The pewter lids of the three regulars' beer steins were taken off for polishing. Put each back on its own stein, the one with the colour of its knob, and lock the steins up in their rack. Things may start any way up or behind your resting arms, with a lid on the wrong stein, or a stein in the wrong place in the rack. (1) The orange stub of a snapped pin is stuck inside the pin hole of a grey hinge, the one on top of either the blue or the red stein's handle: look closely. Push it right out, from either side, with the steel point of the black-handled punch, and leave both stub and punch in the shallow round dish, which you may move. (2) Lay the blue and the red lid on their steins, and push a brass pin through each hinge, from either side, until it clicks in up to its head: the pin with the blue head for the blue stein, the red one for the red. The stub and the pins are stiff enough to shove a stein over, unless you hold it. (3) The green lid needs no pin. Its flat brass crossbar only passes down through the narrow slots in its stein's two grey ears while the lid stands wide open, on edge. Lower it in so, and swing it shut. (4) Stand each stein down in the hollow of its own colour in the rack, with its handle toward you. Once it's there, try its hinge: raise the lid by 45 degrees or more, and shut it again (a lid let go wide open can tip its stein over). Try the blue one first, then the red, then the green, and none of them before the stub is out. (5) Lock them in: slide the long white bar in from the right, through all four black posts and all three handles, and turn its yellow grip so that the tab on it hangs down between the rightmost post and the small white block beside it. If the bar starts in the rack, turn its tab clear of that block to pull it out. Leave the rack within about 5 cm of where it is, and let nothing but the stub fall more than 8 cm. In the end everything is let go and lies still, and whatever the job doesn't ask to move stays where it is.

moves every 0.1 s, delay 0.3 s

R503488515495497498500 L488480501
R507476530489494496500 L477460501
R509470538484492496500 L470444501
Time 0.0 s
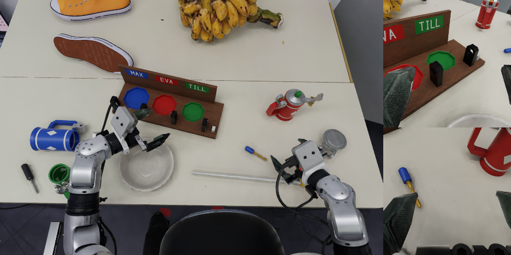C567 R561655302471556578587481546082e579634227 L480642315580527553557490419082e442637246

R511476535481493497500 L470441500
R513478534480494497500 L468442500
R514479534480494497500 L467444500499500497500
R512492520485497498500 L479464499498500497500
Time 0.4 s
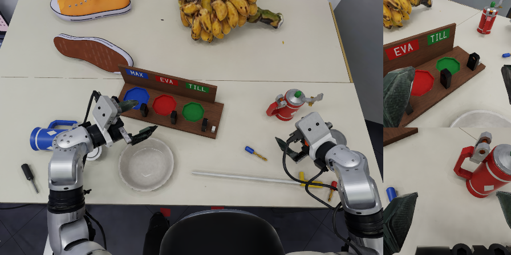C567 R562643316468566568579480557082e583624244 L471627315580529553557492418082e437629249

R513505505491501497500 L490486499498500497500
R509507497496502498500 L499499498
R504497501 L499498499
R504494502 L500498499
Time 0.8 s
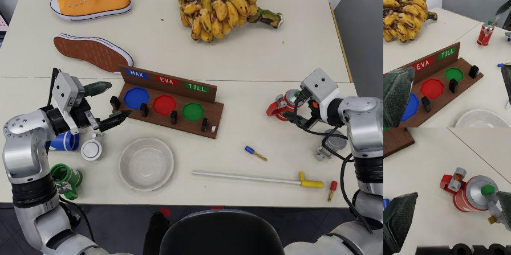C567 R564638324465578553575489565082e582611258 L463613315580528553557490419082e434619252

R504494502 L500498499
R502494502 L500498499
R501495502
R501496501
